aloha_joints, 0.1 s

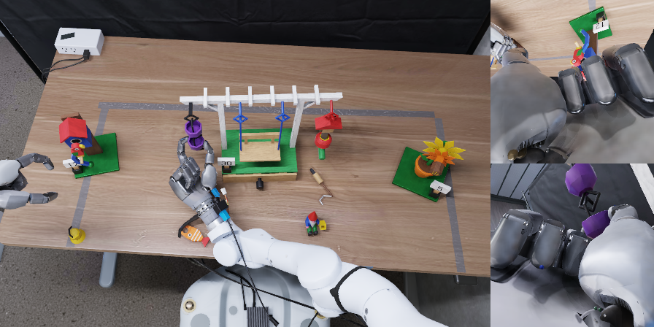R joints -13 11 -120 -31 -161 -20 62, 551 179 157, 72 -14 68, -18 -98 -1, 37, tips -48 -143 236, -46 -189 237, -20 -146 137, 1 -146 132, 19 -154 122. L joints 97 40 -59 -116 3 -12 -54, 369 470 276, 17 -51 -85, 93 37 -4, 58, tips -41 137 235, -40 205 236, -8 146 136, 12 148 130, 31 153 121. Camera 26 25 1133, 43 2 -90, 5 -100 0
[1.686, 0.695, -1.023, -2.016, 0.054, -0.205, -0.943, 0.60, -0.041, 0.137, 0.235, -0.040, 0.205, 0.236, -0.008, 0.146, 0.136, 0.012, 0.148, 0.130, 0.031, 0.153, 0.121, -0.219, 0.189, -2.088, -0.549, -2.812, -0.341, 1.082, 0.40, -0.048, -0.143, 0.236, -0.046, -0.189, 0.237, -0.020, -0.146, 0.137, 0.001, -0.146, 0.132, 0.019, -0.154, 0.122]

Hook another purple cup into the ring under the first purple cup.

[1.686, 0.695, -1.023, -2.016, 0.054, -0.205, -0.943, 0.63, -0.041, 0.137, 0.235, -0.040, 0.204, 0.236, -0.008, 0.146, 0.136, 0.012, 0.148, 0.131, 0.031, 0.153, 0.121, -0.255, 0.232, -2.088, -0.440, -2.815, -0.391, 1.066, 0.00, -0.048, -0.143, 0.236, -0.046, -0.189, 0.237, -0.020, -0.146, 0.137, 0.001, -0.146, 0.132, 0.019, -0.154, 0.122]
